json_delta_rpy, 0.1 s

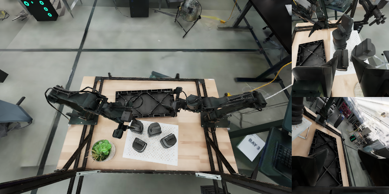R 57 -93 265, 41 85 -33, 75 -11 65, 79. L -116 86 310, -20 -68 -71, -97 24 4, 36. Camera -257 21 941, 43 1 -90, 2 -100 0

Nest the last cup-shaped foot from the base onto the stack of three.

{"right": {"grip": 1.00}, "left": {"position": {"x": 1.2, "y": 5.4, "z": 14.1}, "grip": 0.45}}
